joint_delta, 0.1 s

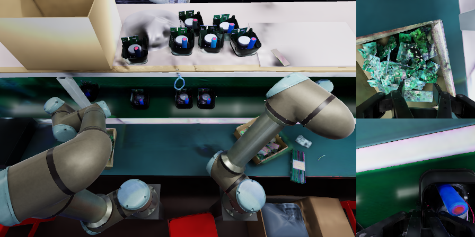R joints 38 -58 103 -151 -77 -39, 563 -630 34, 33 -6 -94, 17 99 0, 4. L joints 119 -87 124 -117 -103 141, 298 481 88, -4 -28 -96, 94 -34 6, 56. Camera -126 37 1038, 50 2 -86, 2 -100 -2

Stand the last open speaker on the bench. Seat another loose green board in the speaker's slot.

R500494499503501500496 L500488493517500500498
